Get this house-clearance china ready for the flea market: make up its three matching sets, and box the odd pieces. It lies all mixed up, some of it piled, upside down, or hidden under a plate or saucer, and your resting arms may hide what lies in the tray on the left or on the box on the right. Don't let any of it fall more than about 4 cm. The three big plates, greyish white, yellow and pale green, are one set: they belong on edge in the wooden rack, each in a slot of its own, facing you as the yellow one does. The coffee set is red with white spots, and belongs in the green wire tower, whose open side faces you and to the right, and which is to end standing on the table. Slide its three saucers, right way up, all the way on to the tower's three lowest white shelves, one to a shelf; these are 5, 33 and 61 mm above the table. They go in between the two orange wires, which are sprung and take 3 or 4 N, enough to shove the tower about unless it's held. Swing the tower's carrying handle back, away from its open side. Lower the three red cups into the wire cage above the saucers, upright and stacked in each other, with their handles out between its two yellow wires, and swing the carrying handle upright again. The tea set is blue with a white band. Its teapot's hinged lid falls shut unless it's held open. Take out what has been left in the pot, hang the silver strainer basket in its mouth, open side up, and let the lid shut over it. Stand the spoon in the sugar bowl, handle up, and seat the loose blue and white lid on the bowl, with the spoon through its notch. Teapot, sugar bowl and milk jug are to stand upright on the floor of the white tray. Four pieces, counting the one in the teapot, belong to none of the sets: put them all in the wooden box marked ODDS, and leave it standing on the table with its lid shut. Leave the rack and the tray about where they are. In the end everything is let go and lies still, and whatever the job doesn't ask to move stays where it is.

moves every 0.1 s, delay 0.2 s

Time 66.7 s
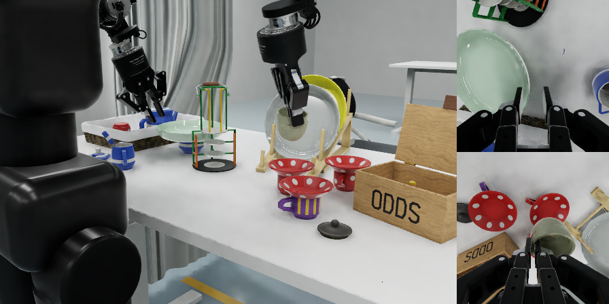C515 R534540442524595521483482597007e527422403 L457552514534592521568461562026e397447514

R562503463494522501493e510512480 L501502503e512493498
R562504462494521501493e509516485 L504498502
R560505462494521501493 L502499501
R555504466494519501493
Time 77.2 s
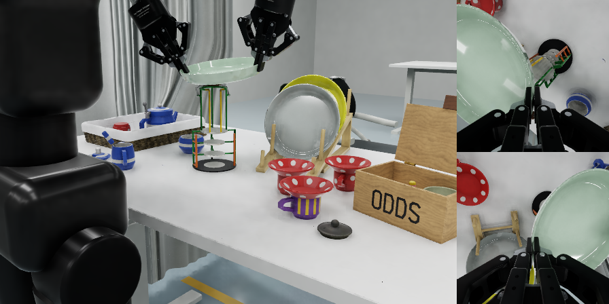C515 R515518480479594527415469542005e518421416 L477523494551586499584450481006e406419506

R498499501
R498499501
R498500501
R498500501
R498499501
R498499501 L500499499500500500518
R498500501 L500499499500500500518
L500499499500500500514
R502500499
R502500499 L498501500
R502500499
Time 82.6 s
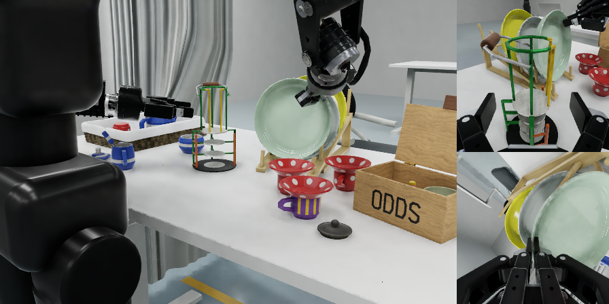C515 R552534488515540590416554490005e530454400 L484542498598513517483500598085e381483502

R500510507494499504495
R500510506494500503495
R498509503497500502495e499508498
R496508500e500510495
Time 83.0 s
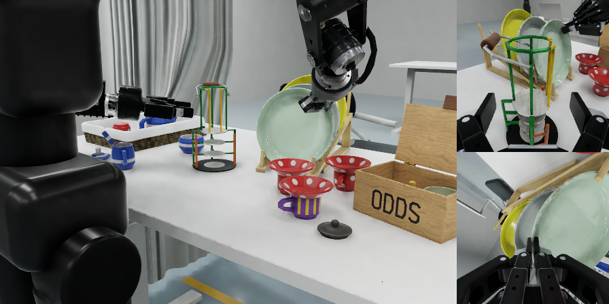C515 R553539488513548587414549486005e530456401 L484542498598513517483500598085e381483502

R499507496500500501525
R500503497500500500525
R499500500500500500520
R499501500500500500505
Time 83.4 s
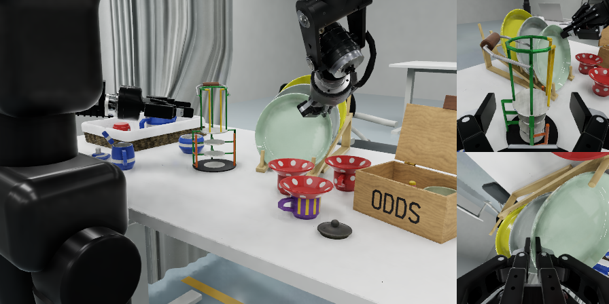C515 R553542489512550585413547485017e529459401 L484542498598513517483500598085e381483502

hold
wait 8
R499491490 L510500502
R499481480 L520500504
R501481470499503504500 L528498503
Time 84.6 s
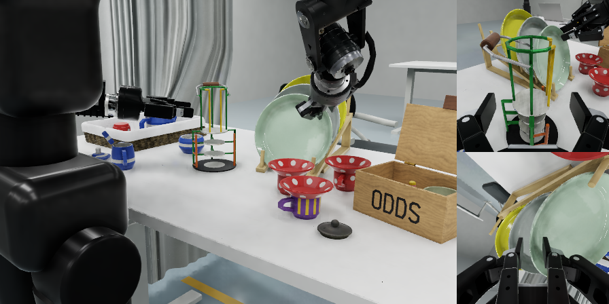C515 R552542488512550586413547484029e530458400 L484542498597514518482500598085e381483502

R501486466499506507500 L530498502e514510493
R497500462499511515492 L528497502e513510492
R495509460498516522492e506499465 L523500501
R493514458498517526494e504502463 L514501499
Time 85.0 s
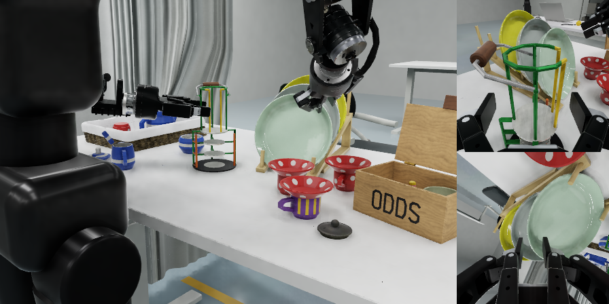C515 R550537477512552584409539489028e534450391 L494542500597514518482499598085e386485501

R494513457498518527500 L507498498
R494513457497518527500 L502499498
R493511458497517526500 L502499499
R494511457497518526500 L502499499
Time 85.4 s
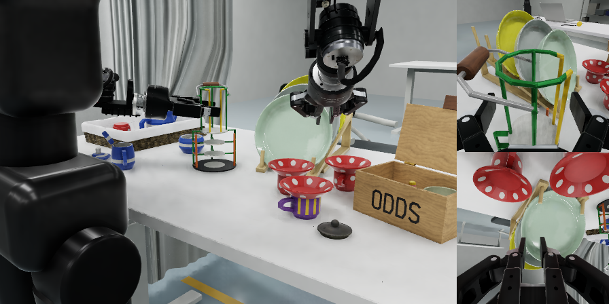C515 R546542461511559580401503511022e535450378 L498542501597514518482499598085e389487499

R494511457498518527500 L501499498
R493512458498517526500
R494512458497518526500
R494511458497518526500
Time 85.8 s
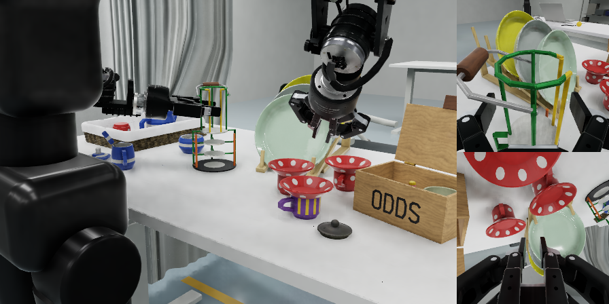C515 R542546445505565576413466535022e534450368 L499542501598513518482500598085e390487499

R494511458498518526500
R494512457498518526500
R494512458497517526500
R495511461497516524500
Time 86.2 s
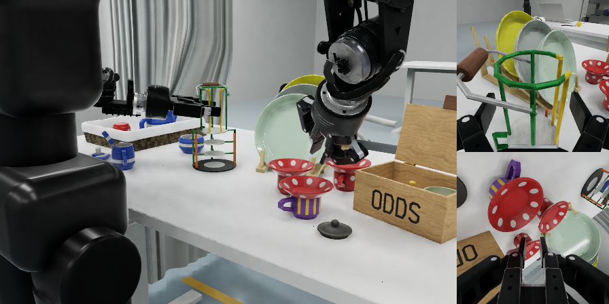C515 R538551429498568573444439556022e532450360 L499542500598513518482500598085e390487499

R496509465498515521500e492509483
R497507473498511516500e492509484
R498507478498508511500
R499506492499504505500
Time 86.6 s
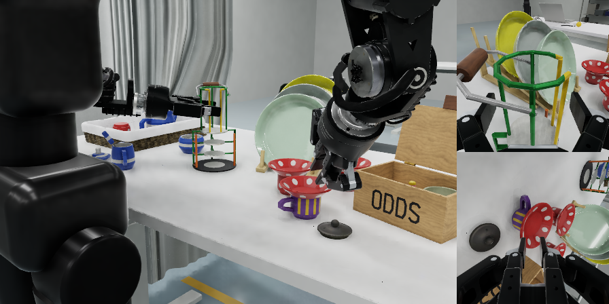C515 R536554416490569572479428566022e530453355 L499542500598513518482500598085e390487499

R499506502
R499503505 L500500500500500500460
R501500503e498504497 L500500500500500500460
R501499501e498502496 L500500500500500500460
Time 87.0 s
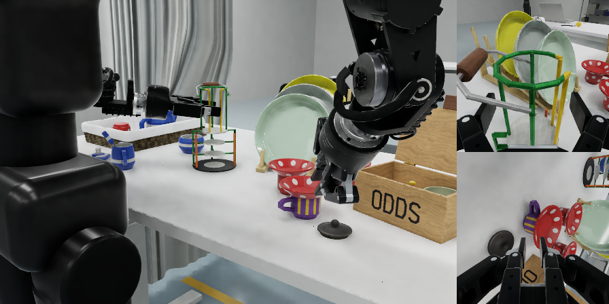C515 R535557412489569571488428568022e529455353 L499542500598513517482500598080e390487499

L500500500500500500460
L500500500500500500460
L500500500500500500460
R502499501
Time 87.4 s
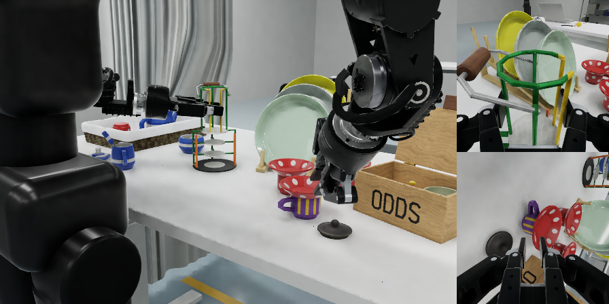C515 R535557413489569571488428568022e529456353 L499542500598513518482500598060e390487499

hold
hold
hold
hold
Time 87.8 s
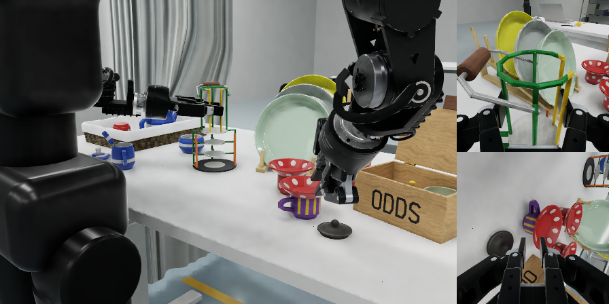C515 R535557413489569571488428568022e529456353 L499542500598513518482500598060e390487499

R499506507
R499511514
R497515518
R497515517
R497509510501499500478e496513501
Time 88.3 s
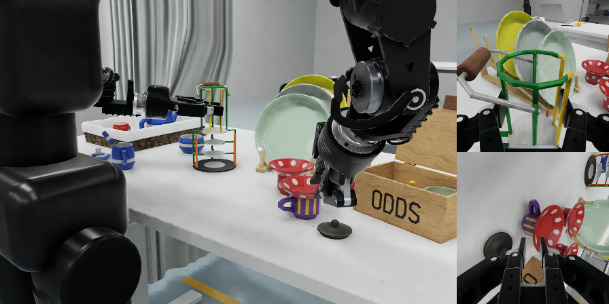C515 R535559415489569571488428568022e529458354 L499542500598513518482500598060e390487499

R498503504501500500478e497507497
R498503497499501501489
R498503497
R498503497
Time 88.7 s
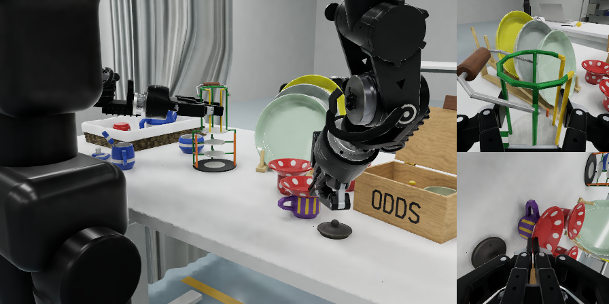C515 R535562420489568572487427567004e528463356 L499542500598513518482500598060e390487499

R498503497
R498502498
R498502498
R499502498
R499502498
R498502498
R498501499
R499501499
R499501499
R499495499
R500489500
R499482505500499500496
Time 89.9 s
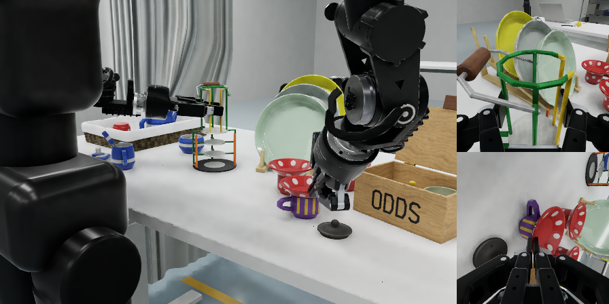C515 R535562419489569572488427568004e528462355 L499542500598513518482500598060e390487499

R499478511
R489479526500496499496
R482481538499494499496
R474481552500492499496e504500510
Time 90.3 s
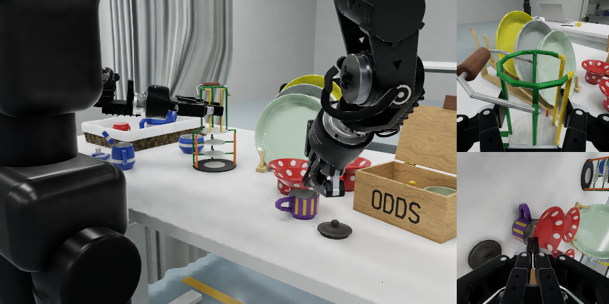C515 R533558420487570570488429569004e529458354 L499542500598513518482500598060e390487499

R471483555499491499496e505505516
R465491557499491501496
R466497557499491501496
R465507558499491501496
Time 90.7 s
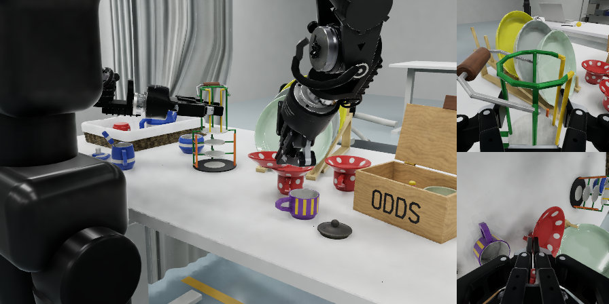C515 R521553437480575564479433571004e531457360 L499542500598513518482500598060e390487499

R466514557499491500496
R467518552499491500496
R469517549499492501496
R477516537500494501496
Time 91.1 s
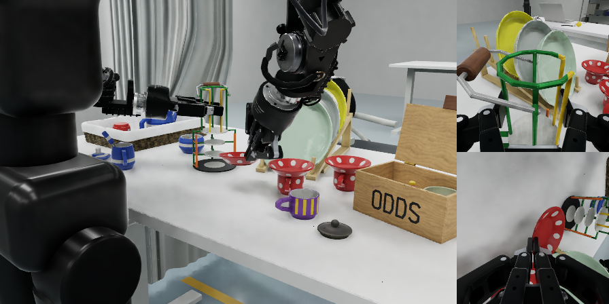C515 R510558455474577558471436572004e531465373 L499542500598513518482500598060e390487499

R482513529501496501496
R490513519
R494512517
R497507510
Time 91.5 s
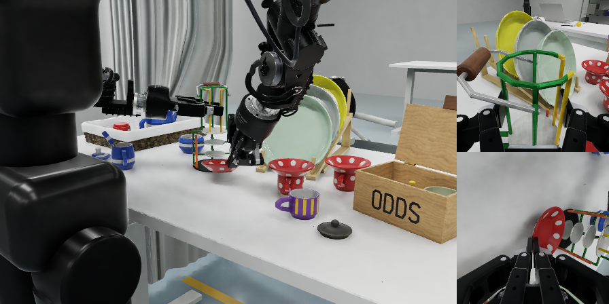C515 R501566469468578554465438570004e526474389 L499542500598513518482500598060e390487499

R497501505
R499498503
R500498502
R500498502
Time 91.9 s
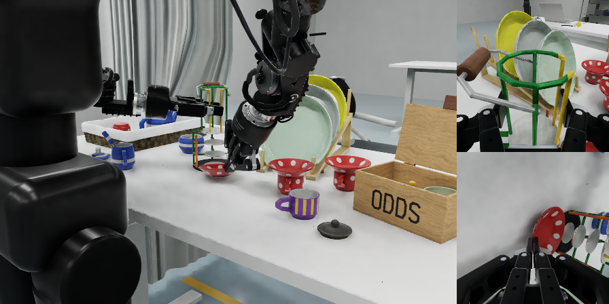C515 R500569472468578554465438570004e524476393 L499542500598513518482500598060e390487499

R499498502
R500499502
R500499502
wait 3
R500497506502500499496
R500495511504501499496
R499495513503500499496
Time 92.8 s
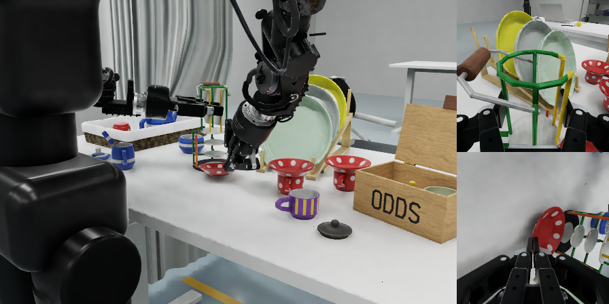C515 R499568473468577555465437569004e524476393 L499542500598513518482500598060e390487499

R499497513
R498500517502500500496
R496502520504500500496
R494506520509500501496
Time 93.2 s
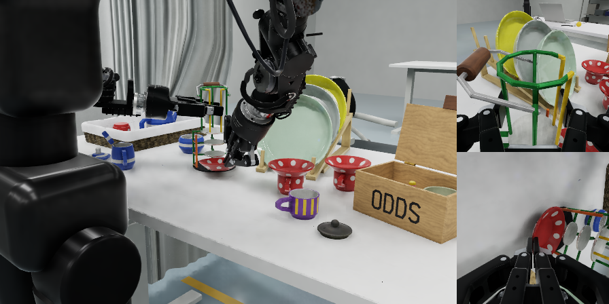C515 R499567477469576557465435567004e523477395 L499542500598513518482500598060e390487499

R494509518513500502496
R497506517508500502496
R498501517
R498497519
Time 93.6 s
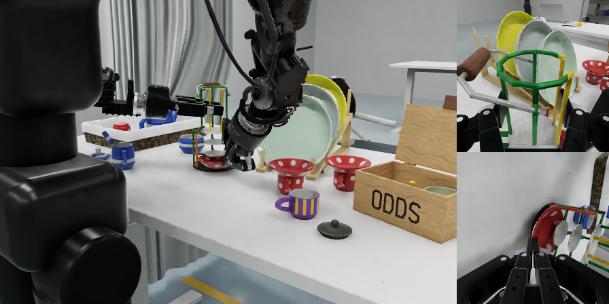C515 R498568485468568566466427559004e518482399 L499542501597513518482500598060e390487499

R497497519
R496500516
R497503513
R498502507500500499514
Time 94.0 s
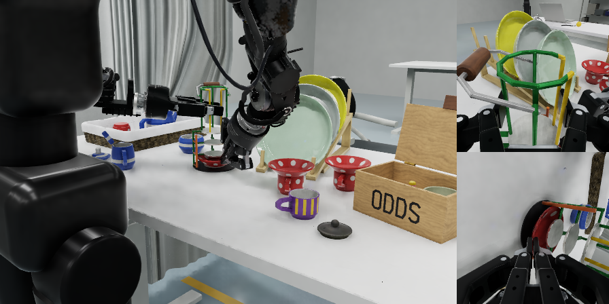C515 R497569491467567567466426558004e513483405 L499542500598513518482500598060e390487499

R499501502500500499507
hold
hold
hold
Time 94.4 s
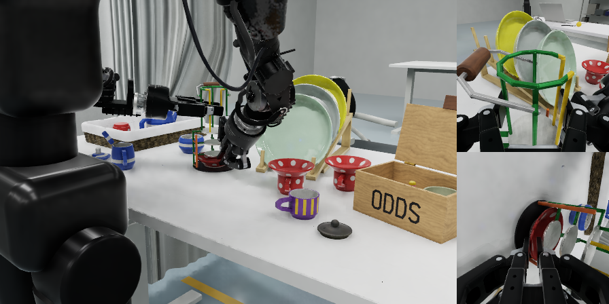C515 R496570494467567567466426558012e510484408 L499542500598513518482500598060e390487499

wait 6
R505497489
R511494478
R512485468499500500510
R509476466499501500510
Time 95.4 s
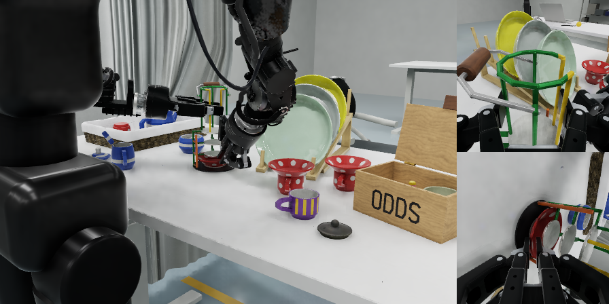C515 R496569493467566567466425557011e511484407 L499542500598513518482500598060e390487499

R507471460500502500507
R509471455
R517484445499503500500
R526495441498505500500
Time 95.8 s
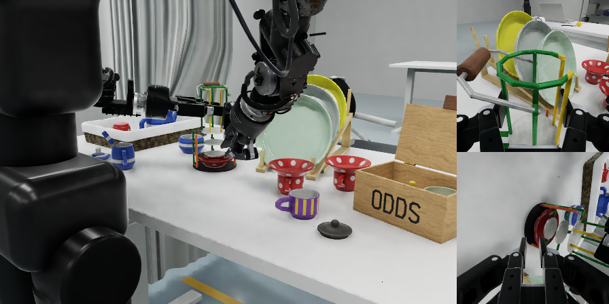C515 R499561480468566567466425557020e524477391 L499542500598513518482500598060e390487499

R534503439497506500500
R537502443498505500500
R544502448498505500500
R550501452497506500500
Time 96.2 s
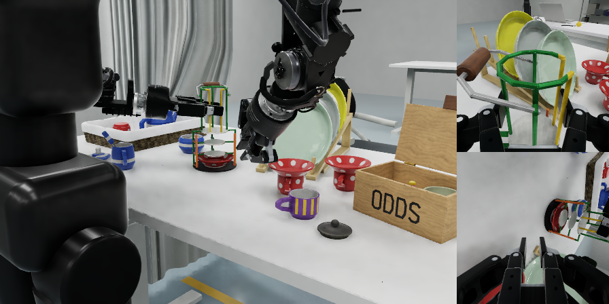C515 R509556456471567569470426560020e530468372 L499542500598513518482500598060e390487499

R552501465498506500500
R550501476498505500500
R536500496
R524499512
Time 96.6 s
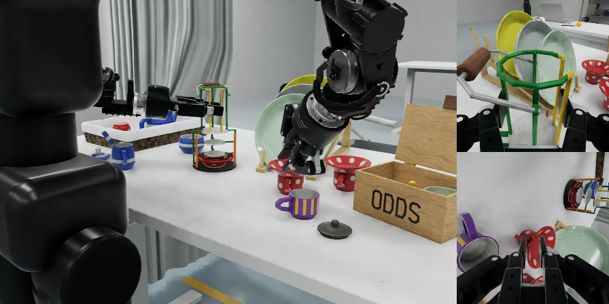C515 R528556440475568569476427564020e531463364 L499542500598513518482500598060e390487499

R507501517
R500504513
R496504507
R498501504
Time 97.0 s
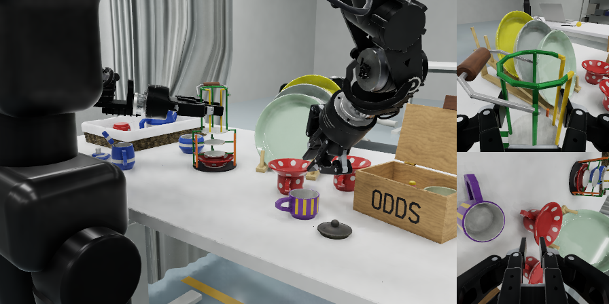C515 R536556441477569568476428565020e531464367 L499542500598513518482500598060e390487499

hold
Re498503497
R498506508
R494513513
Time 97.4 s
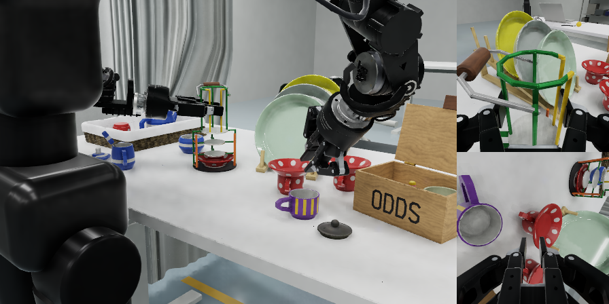C515 R536557443477569569476428565020e530466369 L499542500598513518482500598060e390487499

R492515517
R493514517
R495508511500500500479
R496502505500500500479
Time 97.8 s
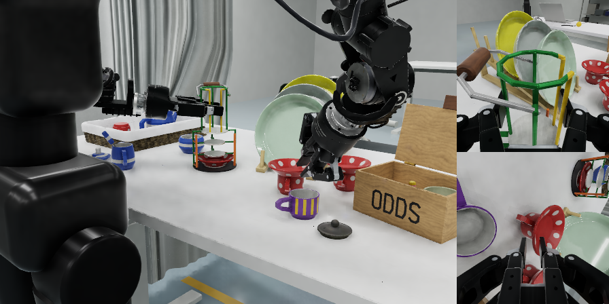C515 R534562447477569568476428565020e529470372 L499542500598513518482500598060e390487499

R499500502501500500489
R500499501501500500495
R500500500500500500495
R500500501500500500495
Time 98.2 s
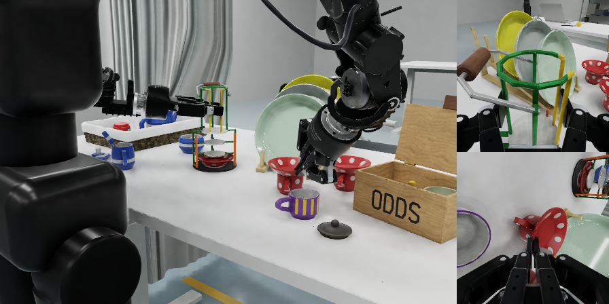C515 R533563449477569569476427564005e528471374 L499542500598513518482500598060e390487499

hold
hold
hold
hold
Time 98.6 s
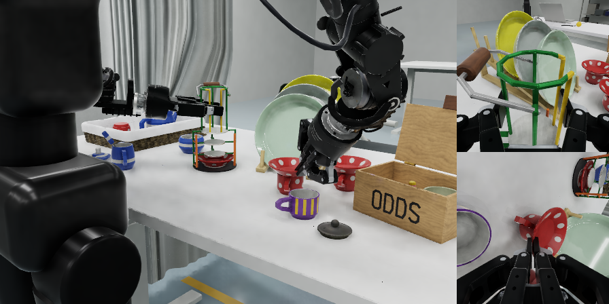C515 R534563449477569569476428565005e528471374 L499542500598513518482500598060e390487499

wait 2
R501494501
R502488502
R498483505499499500495
R493482506
R476489517498497499495
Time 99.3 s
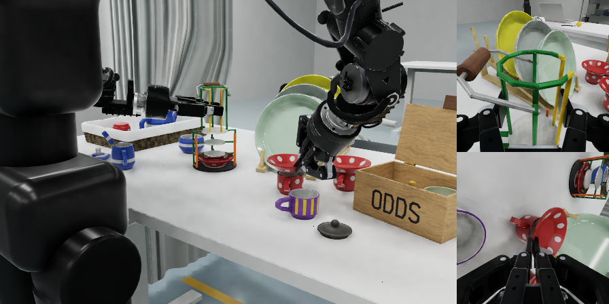C515 R533561450476569568476428565005e529470373 L499542500598513518482500598060e390487499

R462499524496495499495
R446503535496492500495
R439504539495491500495
R443503536496492501495
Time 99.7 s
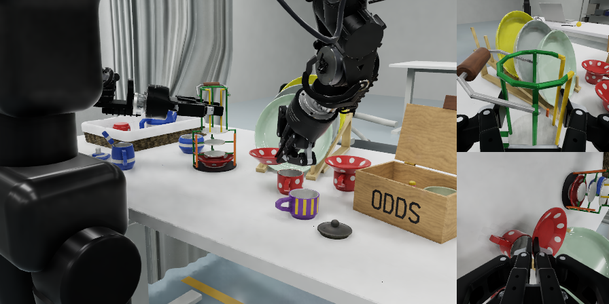C515 R525558455475572564473431567005e530467373 L499542500598513518482500598060e390487499

R451502531497493501495
R469505524498496500495
R481505521
R494504511
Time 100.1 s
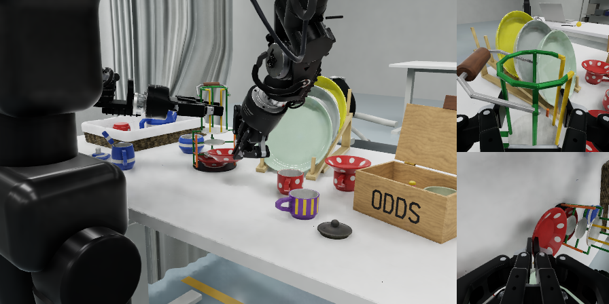C515 R504560468469576557467435569005e528472385 L499542500598513518482500598060e390487499

R498501504
hold
hold
R502499504498499499495
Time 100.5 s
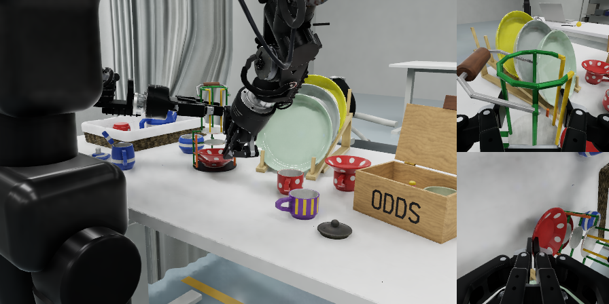C515 R499562473467576556465435568005e526474390 L499542500598513518482500598060e390487499

R502498508497498499495
R500497512
R498498513
R497497516
R496495520
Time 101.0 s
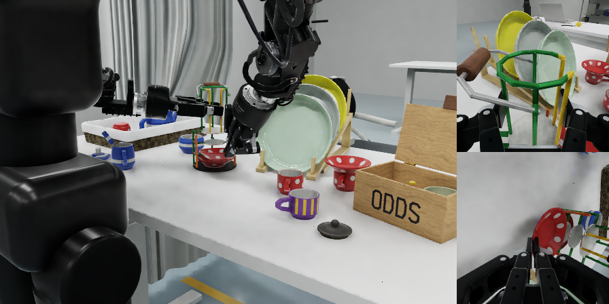C515 R499561476467578553464438569005e525473393 L499542500598513518482500598060e390487499

R496500517504500500495
R495506511507500501495
R496510506508500502495
R498510506508500501495
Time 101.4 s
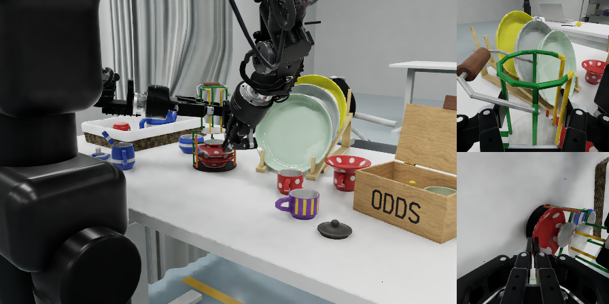C515 R498561482467576556464435567005e523475398 L499542500598513518482500598060e390487499

R499504512504500500496
R498499518
R497497520
R497498519
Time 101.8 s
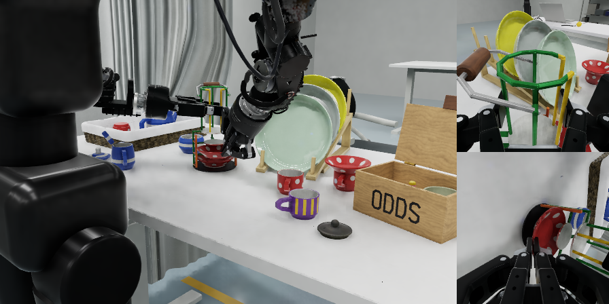C515 R497563486466571562465429561005e520479399 L499542501598513518482500598060e390487499

R497500515
R497501513
R499500507500501500514
R500500503500500500507
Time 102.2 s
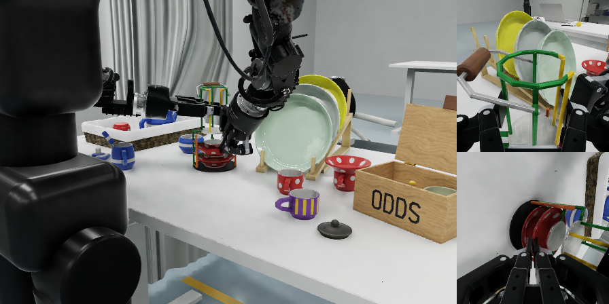C515 R496563492466571562464429561005e517479405 L499542500598513518482500598060e390487499

hold
hold
hold
hold
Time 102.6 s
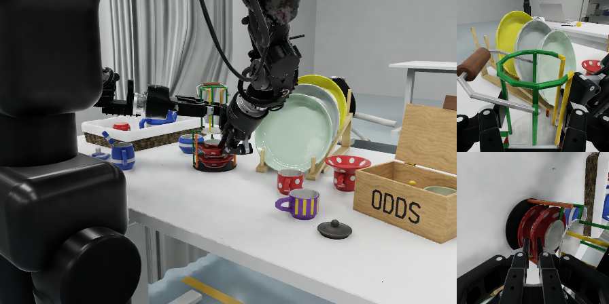C515 R496563494466571562465429561012e516480406 L499542500598513518482500598060e390487499

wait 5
R506496488
R512492475
R527493466499507500505
R535495465499512500505
R546496461500519500500
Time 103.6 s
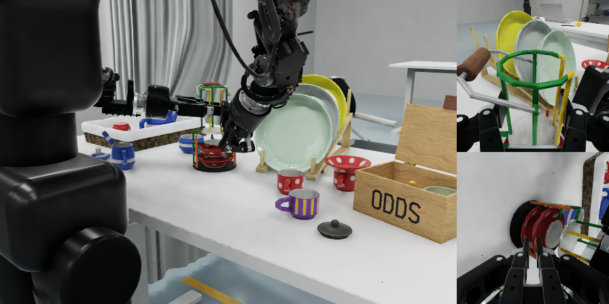C515 R498561488466570563465429561012e520478400 L499542500598513518482500598060e390487499

R555497457500524499500
R560499452500527500500
R561498452500527500500
R561499451499527500500
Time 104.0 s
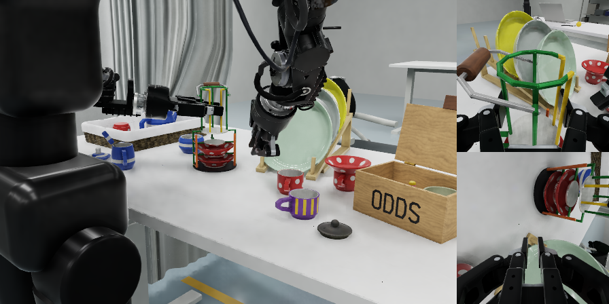C515 R516559475484569570483428567016e527474383 L499542500598513518482500598060e390487499

R561498452500528500500
R554498457500525500500
R547499461499522500500
R534498472500516499500
